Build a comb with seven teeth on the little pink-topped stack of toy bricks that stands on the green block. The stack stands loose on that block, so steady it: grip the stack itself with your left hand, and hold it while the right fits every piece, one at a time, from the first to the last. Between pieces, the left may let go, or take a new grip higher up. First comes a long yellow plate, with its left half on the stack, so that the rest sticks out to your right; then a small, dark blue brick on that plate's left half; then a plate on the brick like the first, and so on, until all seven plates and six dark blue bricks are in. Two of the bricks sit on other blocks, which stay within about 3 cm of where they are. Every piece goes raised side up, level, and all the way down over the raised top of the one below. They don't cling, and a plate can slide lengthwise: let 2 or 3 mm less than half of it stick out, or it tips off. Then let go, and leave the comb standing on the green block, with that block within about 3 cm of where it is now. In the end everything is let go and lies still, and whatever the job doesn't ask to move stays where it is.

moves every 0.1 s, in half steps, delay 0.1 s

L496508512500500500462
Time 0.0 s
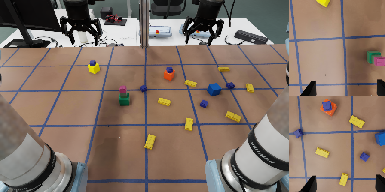C546 R554594408491600496600509499088 L439592405494600501600506498089

L492516522500500500462
L481538556500498500462
L469558588
L458582625500496498469
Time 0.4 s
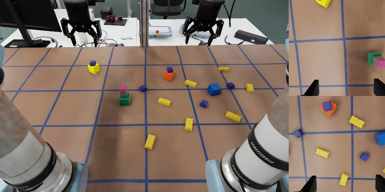C546 R554594408491600496600509499088 L438595409494600501600506498067

L448600651500496496484
L442612669500494494500
L438620677500494494500
L436626681500494494500
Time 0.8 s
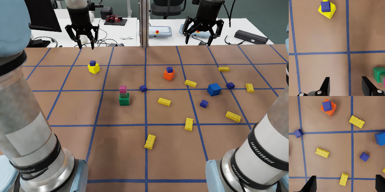C546 R554594408491600496600509499088 L432607427496600500600504500050

L436630683500494494500
L438636679500494494500
L438644675500494494500
L446648655500494496500
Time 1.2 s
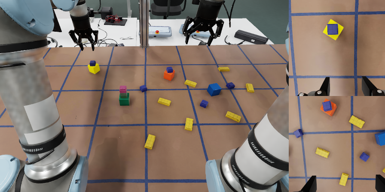C546 R554594408491600496600509499088 L425622448498600500600502502050

L452650635500494496500
L465630596
L477608564
L486572538
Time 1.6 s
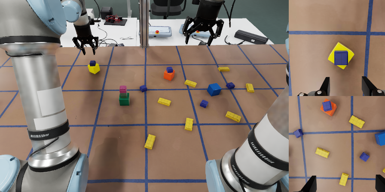C546 R554594408491600496600509499088 L420639463500600500600500505050

L492544520
L496522512
L498510506
L498504504
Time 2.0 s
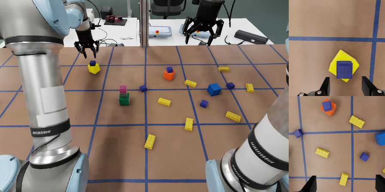C546 R554594408491600496600509499088 L419644465500600500600500505050

L498502504
hold
hold
hold
hold
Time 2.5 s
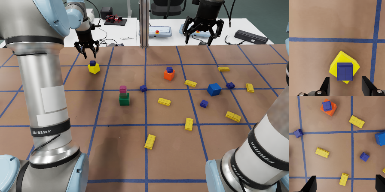C546 R554594408491600496600509499088 L419645466500600500600500505050

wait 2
L502514498
L502528498500502500500
L502550496
L504568494500504500500
L504568494
L504562496
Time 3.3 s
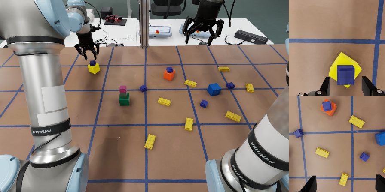C546 R554594408491600496600509499088 L419651466500600500600500504050

L504544496
L504530496
L502516496498500500460
L502510496498500500460
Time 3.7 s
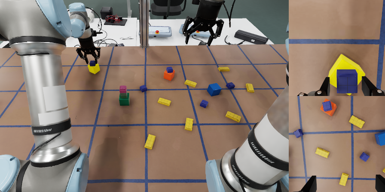C546 R554594408491600496600509499088 L419655465500600500600500503050

L502506498498500500460
L502504498
L502490498500500500460
L502474500500500500469
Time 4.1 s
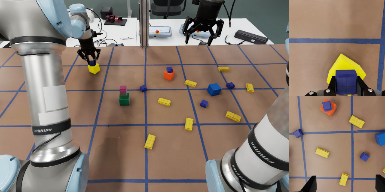C546 R554594408491600496600509499088 L419656465500600500600500503031

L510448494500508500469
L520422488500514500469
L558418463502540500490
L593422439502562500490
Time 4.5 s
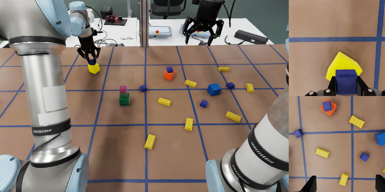C546 R554594408491600496600509499088 L421650464500600499600500499029

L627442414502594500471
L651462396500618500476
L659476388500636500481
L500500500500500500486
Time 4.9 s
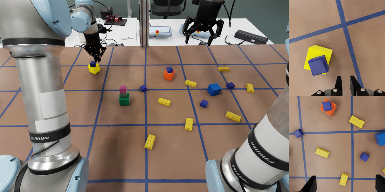C546 R554594408491600496600509499088 L436644454500600499592500461010

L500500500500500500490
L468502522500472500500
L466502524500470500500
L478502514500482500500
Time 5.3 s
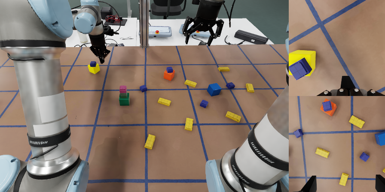C546 R554594408491600496600509499088 L438644453500600499590500457000

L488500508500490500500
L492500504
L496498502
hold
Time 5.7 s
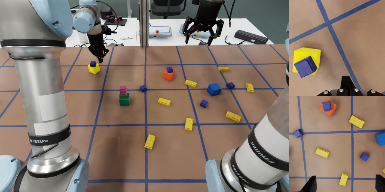C546 R554594408491600496600509499088 L436644454500600499592500460000

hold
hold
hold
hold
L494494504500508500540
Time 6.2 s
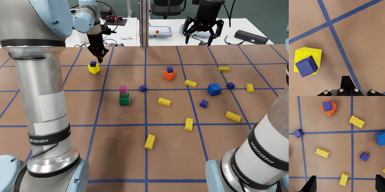C546 R554594408491600496600509499088 L436644454500600499592500461000

L486490508500516500540
L472482516500542500540
L462478524502564500540
L450476529502592500540
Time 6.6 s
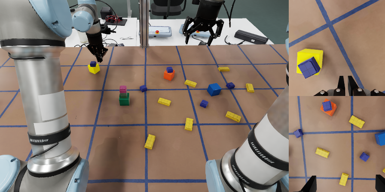C546 R554594408491600496600509499088 L433642456500600499585500448029

L444476533500614500528
L438478537500630500513
L436482539500640500510
L438500537500634500506
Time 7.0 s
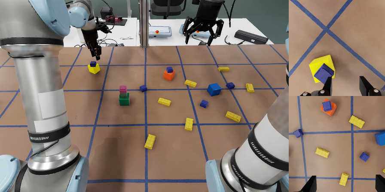C546 R554594408491600496600509499088 L426639460500600500549500413050

L440518537500626500500
L454532527500594500500
L466542520500566500500
L480534512500538500500
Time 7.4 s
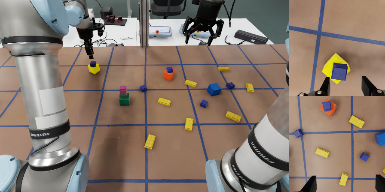C546 R554594408491600496600509499088 L421641463500600500510500401050

L488524508500520500500
L494516504500510500500
L498510502
L500506500
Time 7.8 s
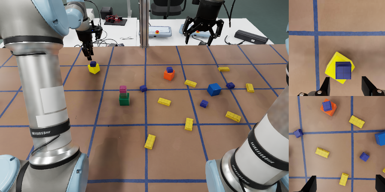C546 R554594408491600496600509499088 L420644464500600500502500400050

L500506500
L500504498
L500504498
hold
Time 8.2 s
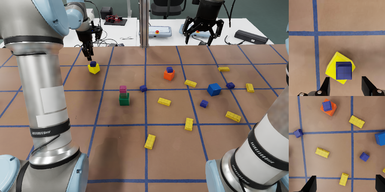C546 R554594408491600496600509499088 L420645464500600500501500400050

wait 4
L500512502
L500526502
L500548502
L500566504
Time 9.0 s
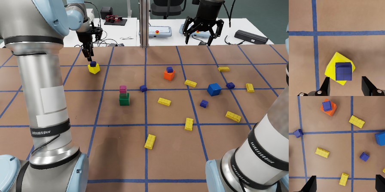C546 R554594408491600496600509499088 L419647464500600500501500400050

L500564502
L500560502
L500542502
L500526502
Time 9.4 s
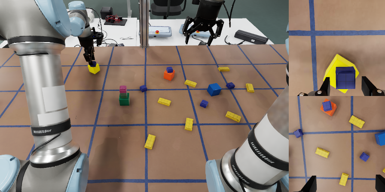C546 R554594408491600496600509499088 L419654464500600500501500400050

L500514502500500500460
L500506500500500500460
L500502500500500500460
hold
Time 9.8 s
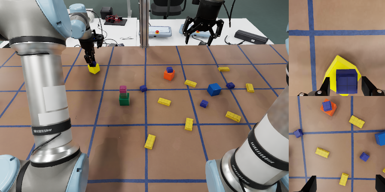C546 R554594408491600496600509499088 L419656464500600500501500400043

L500486500500500500460
L500470500500500500469
L514444490500500500469
L528416482502500500469
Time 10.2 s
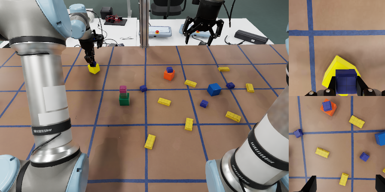C546 R554594408491600496600509499088 L419655464500600499502499400031

L571414455
L613424427
L651446400
L675466384
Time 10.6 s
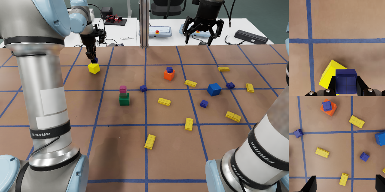C546 R554594408491600496600509499088 L429646458500600500502500400031

L686480376
L692490370
L688516372
L684542376
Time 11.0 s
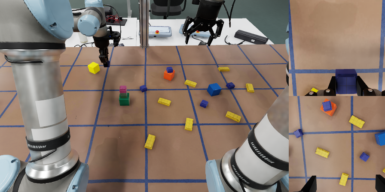C546 R554594408491600496600509499088 L451644443500600500502500400031

L651584396
L621620418
L579626445
L548624465
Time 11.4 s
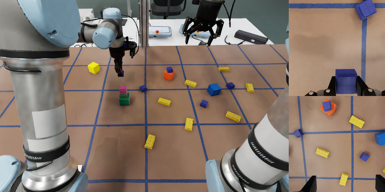C546 R554594408491600496600509499088 L468654432500600500502500400031

L526598482
L512574490
L506548496
L502528498
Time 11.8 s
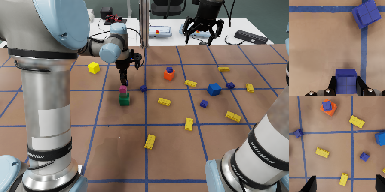C546 R554594408491600496600509499088 L471666429500600500502500400031

L502514498
L502506500
hold
hold
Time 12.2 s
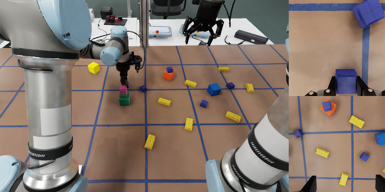C546 R554594408491600496600509499088 L471668429500600500502500400031

hold
hold
L500500500500498500531
L500500500498498500531
R514508502500500500462 L500500500498498500531
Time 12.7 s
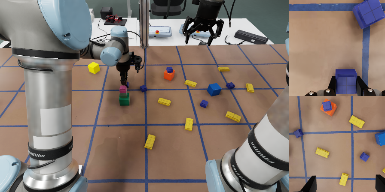C546 R554594408491600496600509499088 L472668429500600501502501400031

R528514504500500500462 L500500500498500500531
R568536509500502500462 L500486500500500500531
R604554515500504498490 L500468502500500500516
R646574520502506496478 L500428498502500490500
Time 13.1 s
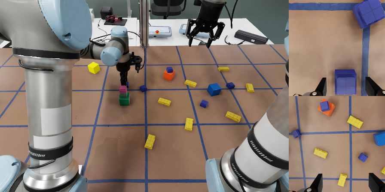C546 R559596409491600496600509498056 L471668429500600500502500400062

R676588526502510496493 L500390496502500480500
R696598527502512494500 L494368486501500456500
R706604527502514494500 L490358474501500434500
R712610527502514494500 L481370458503500418500
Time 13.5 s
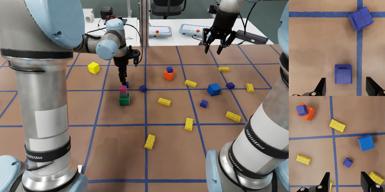C546 R580607412493600497600507494050 L471656428511599500502500400062

R714612527502516494500 L477382448503500408500
R716612527502516494500 L469406436505500402500
R716612529502516492500 L465426426505500400500
R714614527502516492500 L459448419505500400500
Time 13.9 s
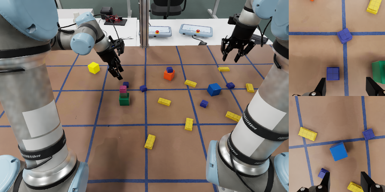C546 R606620416495600499599505488050 L469643421548588500502499400062

R714616527502516492500 L455464415505498400500
R708626527502516494500 L453478407505498400500
R702634525500514494500 L453488403505496398500
R676646522500512496500 L463508402505496406500
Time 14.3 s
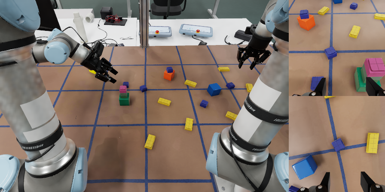C546 R631634420498600500598502481050 L463640410579561499500499400062

R652654518500510496500 L473524406505494414500
R608634513500508496500 L491536430503494436500
R572614509 L505540452503494456500
R540580503 L510532474502496474500
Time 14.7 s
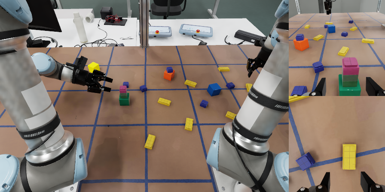C546 R649652422500600500597500477050 L461644399595530501501500400062

R520550502 L510522486502498486500
R510528500 L506512494500498492500
R504516498 L502506496
R502508498 L500502498
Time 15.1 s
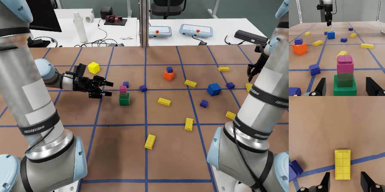C546 R650657422500600500597500477050 L462646398596526502502500400062

hold
hold
R500494500
R498494500
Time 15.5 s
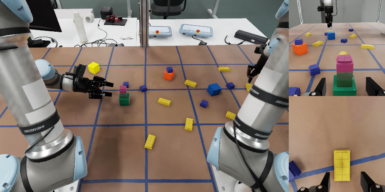C546 R651658422500600499597500477050 L462646398597526502502500400062

R498494500
R500494500
R500494502
R500496502
hold
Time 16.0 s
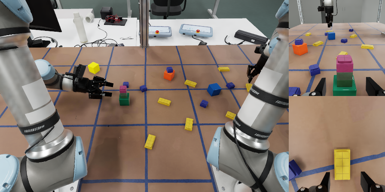C546 R650657422500600499597500477050 L462646398597526502503500400062

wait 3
R500514500 L510502500
R498528500 L520504500
R496550500502498502500 L544508499
R494570496 L564514499502502500500
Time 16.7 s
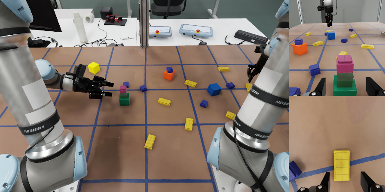C546 R651658422501600500597499477050 L463646398597526502502500400062

R494570496 L572516501
R494564496 L572518499
R496546496 L562516499
R498530496 L552514499
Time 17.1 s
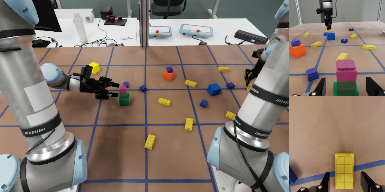C546 R650666422500600501597500477050 L472648398597526502502501400062

R498518496498500500460 L536510500
R498512496498500500460 L522506500
R498508496498500500460 L512504500498500500460
R500504498 L506502498498500500460
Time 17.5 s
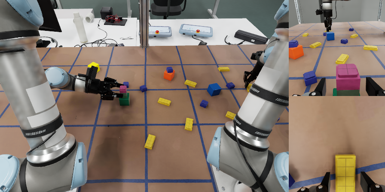C546 R650668422500600500597500477033 L475649398597526502502501400062

R500488498500500500467 L504502498498500500460
R498470498500500500469 L502502498
R492430498500504500469 L502502498500500500460
R484388498500508500469 L500502500500500500460
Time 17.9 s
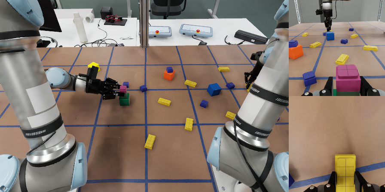C546 R649665421500600500597500477031 L476649398596526502502501400032

R446360495500514500490 L500502500500500500468
R410346489500520500490 L500502500500500500468
R364364482500528500490 L500502500500500500468
R328384476500534500490 L500504500
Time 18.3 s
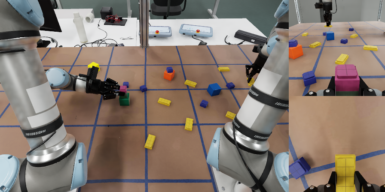C546 R640649421500600500595500470031 L476649398597526502502500400032

R302416473500540500490
R288438469502546500490
R280456467502550498490
R276468467502554498490
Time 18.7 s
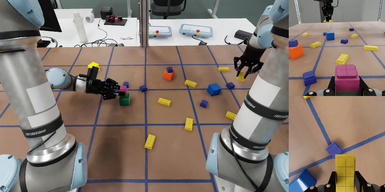C546 R619642418500600500590500455031 L476649398597526502502501400032

R274474465500556500490
R274476467500558500490
R274476467500560500490
R272478465500562500490
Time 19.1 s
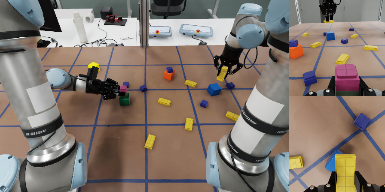C546 R591639414500600500577500436031 L476649398597526502502501400032

R272478465500562500490
R272478465500564500490
R272478465500562500490
R272476467502562500490
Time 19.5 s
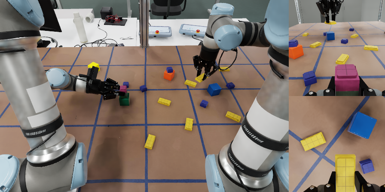C546 R564638410500600500557500418031 L476649398597526502502501400032

R272478467500560500490
R272478467500560500490
R272478467500556500490
R272478465500554500490
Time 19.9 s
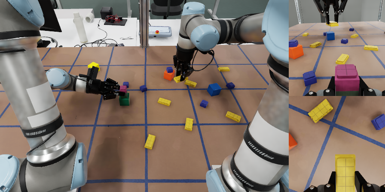C546 R537635407500600500535500406031 L476649398597526502502501400032

R272480465500550500490
R270480465500546500490
R270480465500542500490
R270480467500536500490
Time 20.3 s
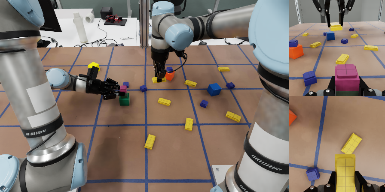C546 R506633402500600499513499401031 L476649398597526502502501400032

R284488469500528500490
R298496471500520500490
R342510476500514500490
R384520481502508500490
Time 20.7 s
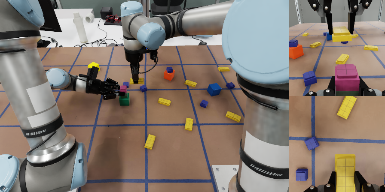C546 R484633399500600499504499400031 L476649398597526502502501400032

R428518487
R460512493
R478504498
R490498500
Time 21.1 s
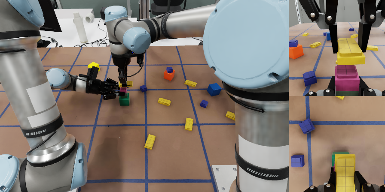C546 R475636398500600500502500400031 L476649398597526502502501400032

R494496500
R498494502
R500496500
hold
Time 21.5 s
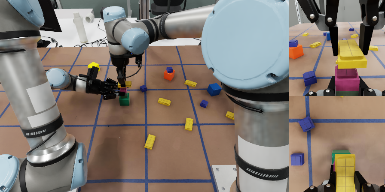C546 R475636398500600500502500400031 L476649398597526502502501400032

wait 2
R506508504498502500490
R510518506498504500490
R510522506
R508526504
R504526504
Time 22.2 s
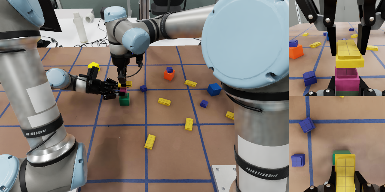C546 R476637398500600500501500400031 L476649398597526502502501400032

R502522502
R500520500
R500518500
R500520500
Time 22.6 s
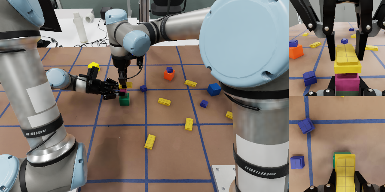C546 R476639399500600500501500400031 L476649398597526502502501400032

R500520500
R500516500
R500514500
R500510500
